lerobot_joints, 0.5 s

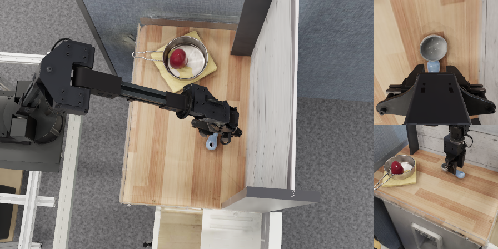R joints 2 28 6 4 57 -82, 368 3 30, 2 -1 -100, 99 -15 2, 34. Camera 325 -188 959, -2 22 -98, 100 8 0
{"j1.pos": 1.6, "j2.pos": 27.8, "j3.pos": 5.7, "j4.pos": 3.6, "j5.pos": 56.6, "j6.pos": -82.5, "grip.pos": 60}

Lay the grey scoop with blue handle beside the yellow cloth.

{"j1.pos": 1.7, "j2.pos": 29.6, "j3.pos": 6.6, "j4.pos": 3.7, "j5.pos": 54.6, "j6.pos": -82.4, "grip.pos": 61}
